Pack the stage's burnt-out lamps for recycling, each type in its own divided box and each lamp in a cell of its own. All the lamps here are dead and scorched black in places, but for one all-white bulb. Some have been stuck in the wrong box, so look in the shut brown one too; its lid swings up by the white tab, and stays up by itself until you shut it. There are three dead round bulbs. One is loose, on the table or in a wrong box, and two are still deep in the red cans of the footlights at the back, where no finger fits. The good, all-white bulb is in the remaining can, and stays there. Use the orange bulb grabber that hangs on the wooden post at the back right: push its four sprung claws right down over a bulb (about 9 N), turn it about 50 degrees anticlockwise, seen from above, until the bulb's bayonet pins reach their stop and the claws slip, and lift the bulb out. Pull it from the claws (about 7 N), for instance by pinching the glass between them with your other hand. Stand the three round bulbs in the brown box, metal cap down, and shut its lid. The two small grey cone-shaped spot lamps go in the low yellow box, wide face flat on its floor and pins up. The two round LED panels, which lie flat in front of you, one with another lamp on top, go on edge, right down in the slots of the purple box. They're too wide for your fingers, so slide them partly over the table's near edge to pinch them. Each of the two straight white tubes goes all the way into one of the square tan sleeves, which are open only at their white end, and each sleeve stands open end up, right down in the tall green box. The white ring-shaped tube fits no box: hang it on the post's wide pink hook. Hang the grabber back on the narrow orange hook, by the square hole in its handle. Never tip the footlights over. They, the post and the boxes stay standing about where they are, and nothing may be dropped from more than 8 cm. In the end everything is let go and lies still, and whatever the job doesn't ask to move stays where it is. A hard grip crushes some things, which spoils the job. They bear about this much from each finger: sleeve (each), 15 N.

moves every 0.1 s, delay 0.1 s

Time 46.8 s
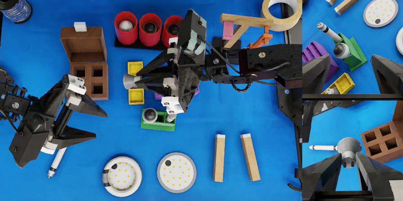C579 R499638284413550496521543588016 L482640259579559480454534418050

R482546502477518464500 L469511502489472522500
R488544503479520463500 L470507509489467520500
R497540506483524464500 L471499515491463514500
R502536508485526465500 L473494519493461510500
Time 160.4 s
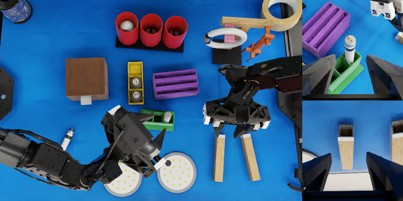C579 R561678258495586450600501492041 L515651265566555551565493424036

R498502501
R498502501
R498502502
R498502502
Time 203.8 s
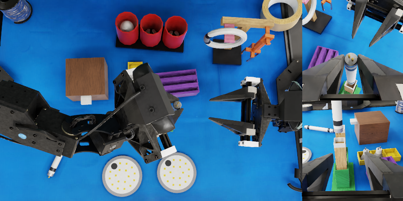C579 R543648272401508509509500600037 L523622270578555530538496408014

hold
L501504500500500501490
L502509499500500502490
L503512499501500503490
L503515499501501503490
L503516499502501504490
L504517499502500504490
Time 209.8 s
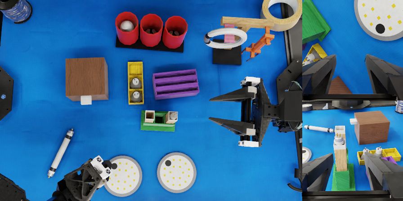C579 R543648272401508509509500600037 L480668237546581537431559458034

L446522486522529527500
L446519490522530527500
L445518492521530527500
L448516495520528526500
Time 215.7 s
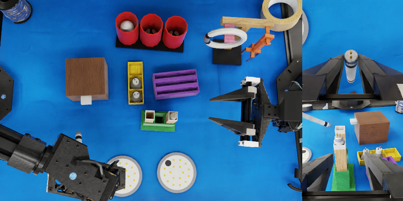C579 R543648272401508509509500600037 L475659236463592487407462501015

L559443521463491495490
L556441527465493491490
L550439533468495486490
L546437538469495484490
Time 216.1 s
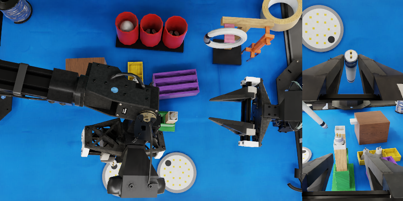C579 R543648272401508509509500600037 L494641246472581448405470505015

L540436543471496481490
L536436547473497479490
L527451544479499479490
L519467539483499480490
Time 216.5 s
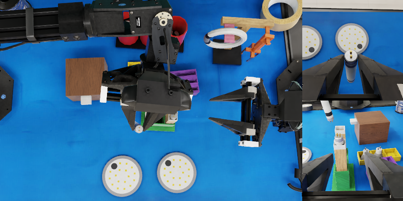C579 R543648272401508509509500600037 L507622264492564423400495506015

L509487521489500488490
L503499506494500495490
L502502497497501497490
L503500496498501496490
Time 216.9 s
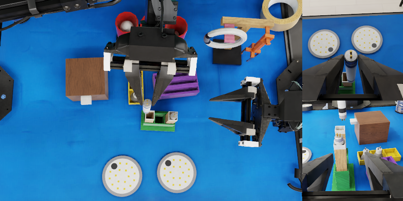C579 R543648272401508509509500600037 L508623269497560420400501505015

L503497496498501496490
L502496496498501496490
L501495496498501497490
L501494496498501497490
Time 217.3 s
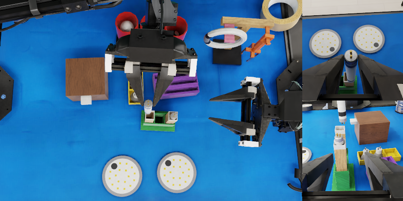C579 R543648272401508509509500600037 L508623269497560420400502505015

L501493496498501497490
L501494496498501498490
L501494497
L500495498
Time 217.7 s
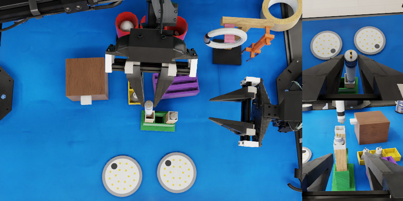C579 R543648272401508509509500600037 L509623268498558419400503505015

L501496499
L501497500
L501498500
hold
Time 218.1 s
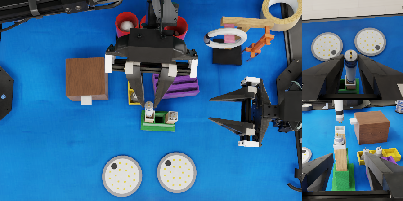C579 R543648272401508509509500600037 L509622268498558419400504505015

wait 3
L501499499
L502499498
L501501498
L500501498
L500502500
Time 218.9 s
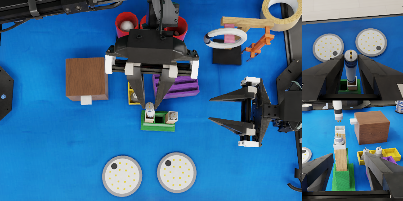C579 R543648272401508509509500600037 L509621267498558419400504506015

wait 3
L500501501
L500502502
L500502502
L500501502
hold
hold
L501505501
L502510502500500502490
L502508501
L501510502500500503490
L502509502
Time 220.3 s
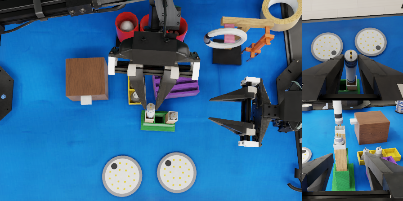C579 R543648272401508509509500600037 L510624267496558418400502506015

L502509502500500502490
L502509501
L501509502500500502490
L502509502500500502490
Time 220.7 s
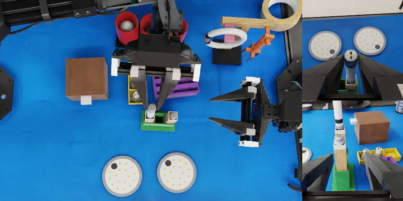C579 R543648272401508509509500600037 L510627268495557418400500506015

L501508502
L500504501
hold
hold
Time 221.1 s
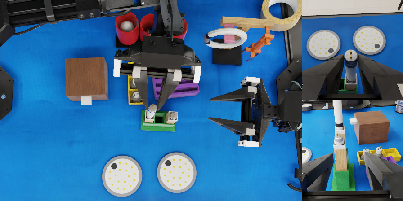C579 R543648272401508509509500600037 L511629268494557418400499506015

hold
L500502501
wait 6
L498508500499500502490
L495517500499499504490
L496525499499499503490
L498529500
L499530500
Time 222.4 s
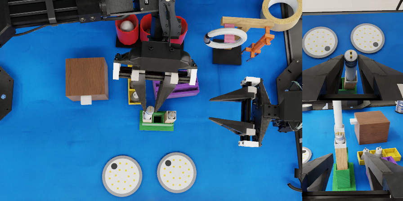C579 R543648272401508509509500600037 L510637268494556418400497506015

L500532500500499500490
L499532500
L499532500
L500530500500499500490
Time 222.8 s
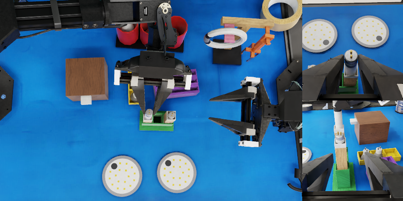C579 R543648272401508509509500600037 L509646268495556417400498505015

L500528500
L502519500500500498490
L503510501500500497490
L502504500500500498517
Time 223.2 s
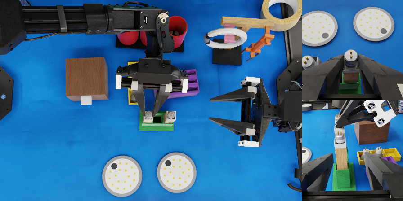C579 R543648272401508509509500600037 L510653268496557418400500505015

L501502500500499499517
L501501500500499500513
hold
hold
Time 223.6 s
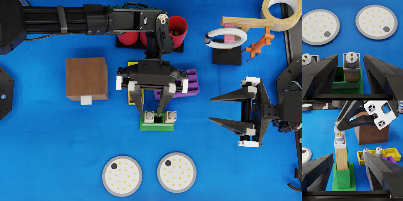C579 R543648272401508509509500600037 L510654268497557418400501504030

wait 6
R494487499510506497500 L503489504500500498500
R488474497521512494500 L505478507501500496500
R483464493527516489500 L495469507508495508500
R483462493528519486500 L483465504515491519500
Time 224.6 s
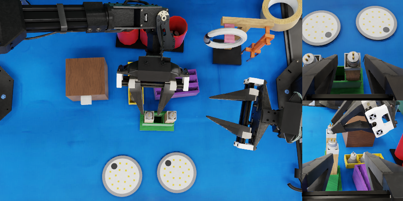C579 R539640271405512527522468592037 L509649270496560420400492499030

R485465494528519481500 L475474501523486525500
R487469495527519478500 L472487498528484525500
R490477495525517473500 L470497497531482524506
R493482494523516470500 L468501500533481522506
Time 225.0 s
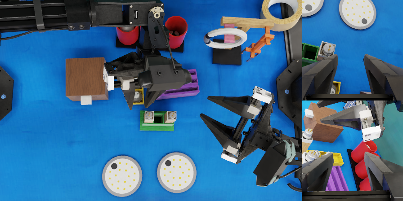C579 R536631270417522551525433570037 L501645271488577438410465475032

R496489493520512466500 L469501507535478518506
R497495491517510463500 L469500512536477514500
R498502490513506461500 L472499516536476509505
R498506490509504460500 L473499519537475505500
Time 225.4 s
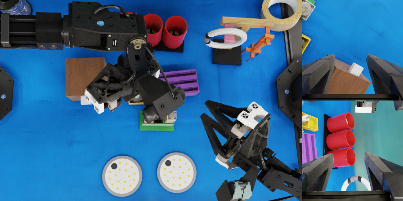C579 R536631267441542569487411544037 L489647275482595474436469430039

R498512490505500460500 L477496522537474499505
R498517490502497459500 L479494524537474495500
R497523488498492459500 L484491525536475488500
R496525487494490460500 L488490526535475483500
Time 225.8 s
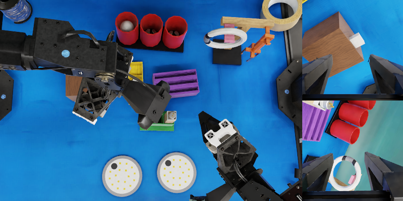C579 R536638263463561570444425535037 L482645282487599507462502408043

R493530484490486463500 L493488525532477476506
R491532483487483465500 L497486523530479472506
R488536482483478468505 L502484519525482466506
R486537482480475471505 L507483514522485462500
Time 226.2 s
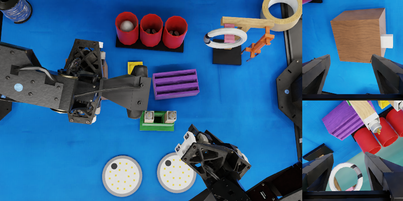C579 R535651258484581557409466524039 L479641289509591541499541409049

R482539483477473475500 L510484506515490457505
R479539483476471479500 L512486499511494455500
R476539484474469484500 L512488489504499454506
R474540485473468488500 L512490481499503455500
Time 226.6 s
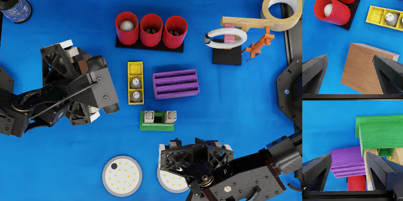C579 R531667252497595531401501490041 L482636290545570556538542418055

R474540487475471493500 L509495473493509459505
R473538490476474497500 L506500467490512463500
R479531493483483500500 L502504466489514471500
R485523496489492502500 L500507467491515477500
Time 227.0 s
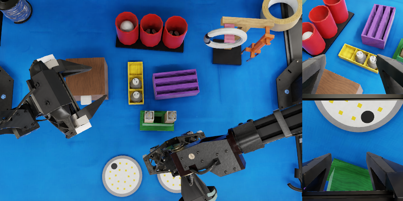C579 R524683249502600505411504455041 L483635281576547544546508412059

R493517497495498501500 L500505478496511487500
R499514498 L501503488501507494500
R498507499 L502502494503504498500
R495500499498501503500 L502502496504503500500
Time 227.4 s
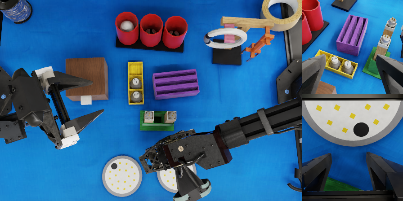C579 R523689248502600502412503453041 L483636277584540536540497409059

R495499499498500503500 L502502496503503500500
R495498500 L502501495503503500500
R498498500 L502503496503502501500
R498498501 L501503498
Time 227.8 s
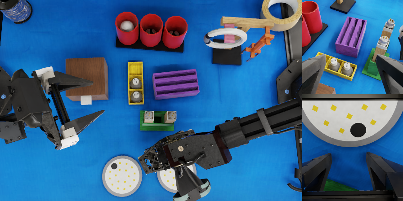C579 R522689248501600502412501453041 L483636276585539535539498408059

R498498500 L500502499
R498499501
R498498500
R498498500
